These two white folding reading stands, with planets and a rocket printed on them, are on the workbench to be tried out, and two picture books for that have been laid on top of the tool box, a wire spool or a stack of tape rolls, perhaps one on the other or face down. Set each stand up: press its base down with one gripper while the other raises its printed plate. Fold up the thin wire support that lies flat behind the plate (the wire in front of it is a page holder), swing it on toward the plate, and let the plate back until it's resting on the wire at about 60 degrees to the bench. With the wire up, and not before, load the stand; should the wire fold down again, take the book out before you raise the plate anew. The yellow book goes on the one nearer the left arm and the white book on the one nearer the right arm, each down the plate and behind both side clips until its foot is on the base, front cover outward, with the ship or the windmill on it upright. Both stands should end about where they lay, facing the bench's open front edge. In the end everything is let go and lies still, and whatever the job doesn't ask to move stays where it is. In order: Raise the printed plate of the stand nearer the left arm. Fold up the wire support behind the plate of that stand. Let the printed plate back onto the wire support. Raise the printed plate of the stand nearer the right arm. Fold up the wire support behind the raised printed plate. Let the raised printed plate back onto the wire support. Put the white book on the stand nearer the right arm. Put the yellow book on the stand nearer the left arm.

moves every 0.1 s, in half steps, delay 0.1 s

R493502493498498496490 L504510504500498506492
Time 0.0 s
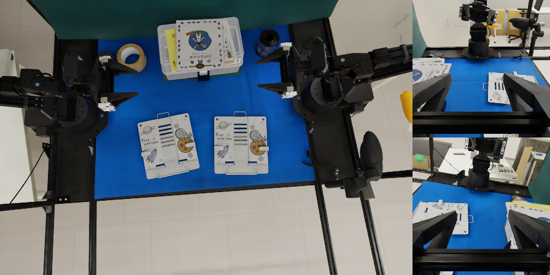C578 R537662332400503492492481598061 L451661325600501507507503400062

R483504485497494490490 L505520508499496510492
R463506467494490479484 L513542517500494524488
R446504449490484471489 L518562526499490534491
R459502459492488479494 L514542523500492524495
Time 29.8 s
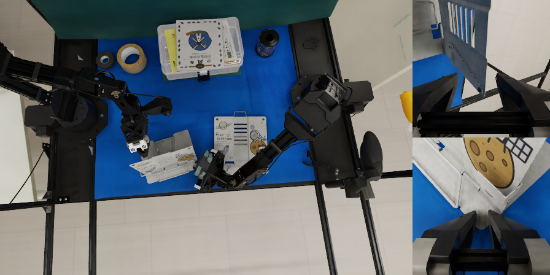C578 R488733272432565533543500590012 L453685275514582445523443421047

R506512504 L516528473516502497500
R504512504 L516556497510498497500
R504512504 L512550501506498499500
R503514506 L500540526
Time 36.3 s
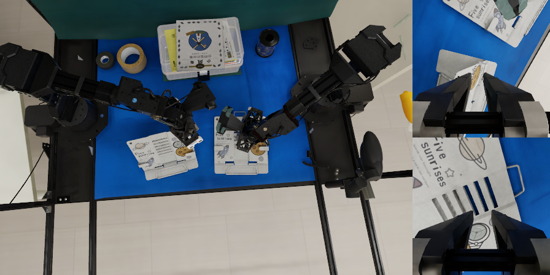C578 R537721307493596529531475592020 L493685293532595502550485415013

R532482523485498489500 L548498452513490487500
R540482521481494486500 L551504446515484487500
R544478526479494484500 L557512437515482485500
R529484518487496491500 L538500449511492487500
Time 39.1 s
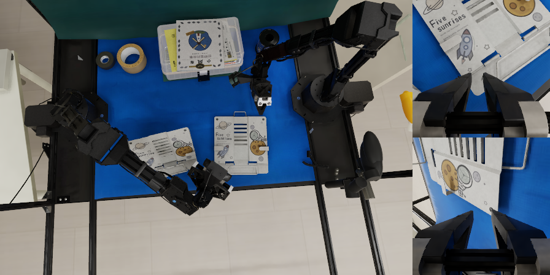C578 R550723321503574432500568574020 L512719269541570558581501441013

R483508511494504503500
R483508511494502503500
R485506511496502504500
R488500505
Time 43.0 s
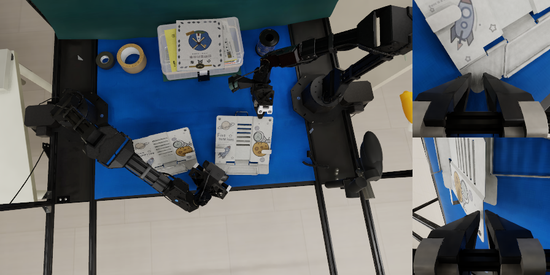C578 R547711313500581442501558581004 L512734270543569558581500441013

R496454470526498506496 L494516501
R495454465528496506496 L492518499
R493450457536500503497 L492518499
R495442443544498506497 L492516499
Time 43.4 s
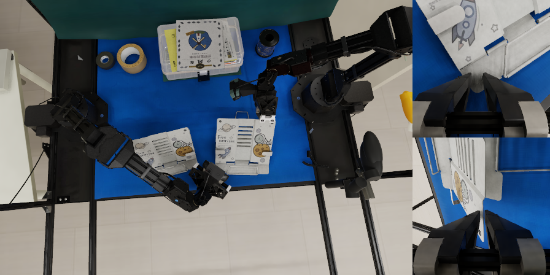C578 R548704308500591458502542591004 L512734270543569558581500441013

R497444438546496506497 L494516500
R496448431544496506497 L494516500
R494452427542496505497 L492518501
R494458421538496505497 L494516501
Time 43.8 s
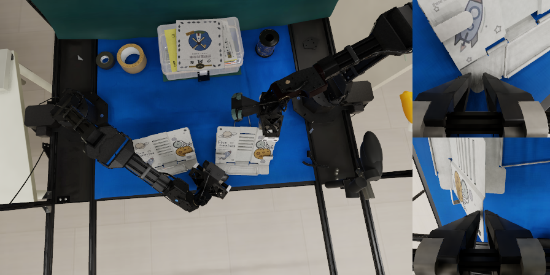C578 R548696297501599485502515599004 L512734270543569558581500441013

R495464417532496505497 L494516500
R497470413522494506497 L494516501
R497476409514496505497 L492518501
R497484415506496504497 L494516501
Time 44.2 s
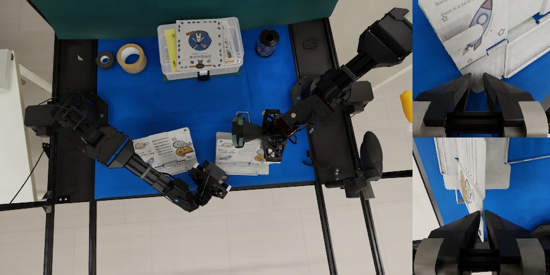C578 R547690285501600504502496600003 L512734270543569558581500441013

R498490426502496504497 L494516501
R500496450500496504514 L494516500
R501498468500496504510 L494516500
R499498482500498504518 L494516501
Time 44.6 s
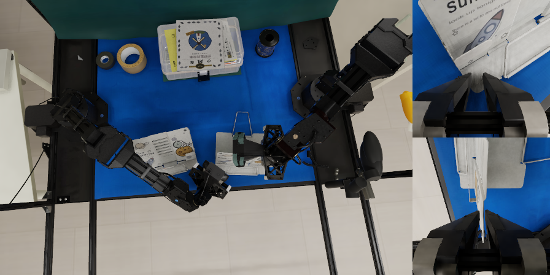C578 R547689274501600506500494600012 L512734270543569558581500441013

R497494490498500504512 L492518501
R499492492498500504507 L494516500
R497492492 L494516500
R497492494 L494516501
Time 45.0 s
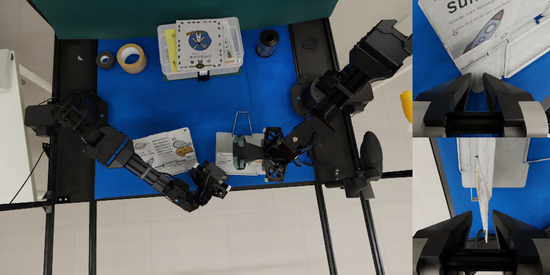C578 R547689274501600505500495600023 L512734270543569558581500441013

R499494494 L494516501
R500482504496500504500 L494516500
R499470516494500503500 L494514500
R495466540490502501500 L494518503
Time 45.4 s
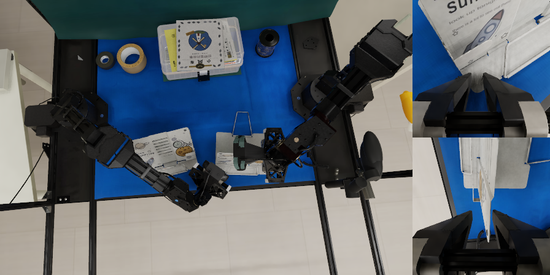C578 R547687273499600504499496600023 L512734270543569558581500441013

R491470559490502501500 L494518501
R483494579494502500500 L494516500
R481514585 L494516501
R481528585496502500500 L492518501
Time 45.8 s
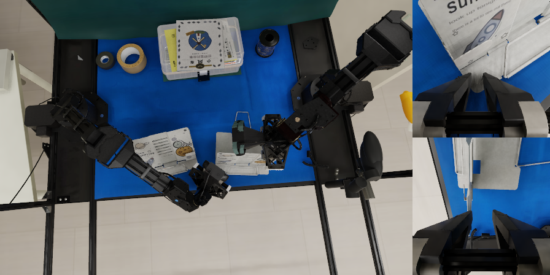C578 R544685284499600499499500600023 L512734270543569558581500441013

R487518557 L494518500
R487524555 L494516501
R489534561 L494516501
R484542573 L494516501
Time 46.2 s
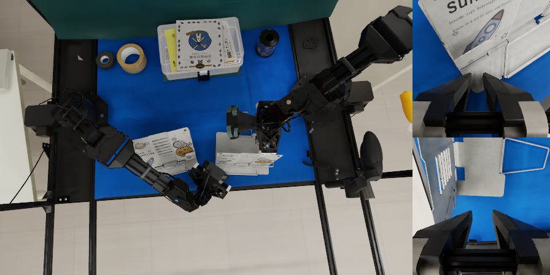C578 R542688292498600498499502600023 L512734270543569558581500441013

R487532559 L492518499
R489536555498504500500 L492518499
R489544559496500500500 L492516499
R486554567 L494514501
